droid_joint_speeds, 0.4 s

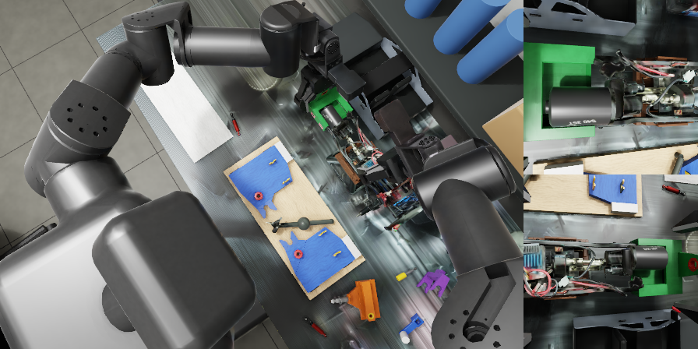R joints -118 -11 140 -86 -86 21 31, 484 -11 208, -1 34 -94, 100 1 -1, 107. L joints -45 42 -50 -94 -11 37 -79, 486 187 144, 1 -35 -94, -100 -1 0, 107. Camera 157 -29 1026, 10 16 -98, 84 -55 0

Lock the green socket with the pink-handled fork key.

[0.00, 0.00, 0.00, 0.00, 0.00, 0.00, 0.00, 0.00, -0.03, 0.06, 0.04, -0.08, 0.01, 0.04, -0.08, 0.00]
